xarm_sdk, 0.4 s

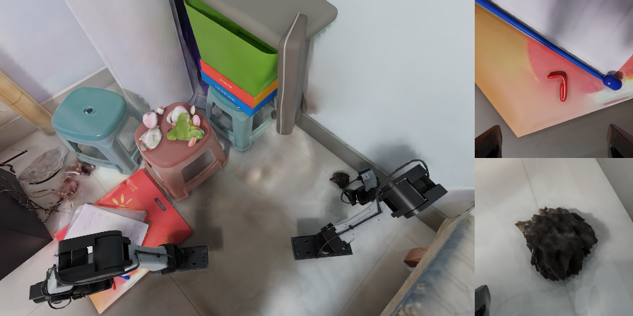R 231 -474 69, 65 28 -71, 38 -93 -2, 98. L -52 543 99, -1 4 -100, 22 -97 -4, 72. Camera -105 41 1089, 45 -3 -89, -9 -100 -2
right.set_servo_cartesian([230.6, -473.9, 68.8, -178.6, -44.7, 21.0])
right.set_gripper_position(849)
left.set_servo_cartesian([-52.4, 542.5, 99.4, -177.9, -0.1, 12.7])
left.set_gripper_position(626)

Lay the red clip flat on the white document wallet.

right.set_servo_cartesian([230.5, -473.6, 68.9, -178.5, -44.7, 21.0])
right.set_gripper_position(847)
left.set_servo_cartesian([-52.0, 529.0, 87.2, -180.4, -0.1, 13.2])
left.set_gripper_position(619)
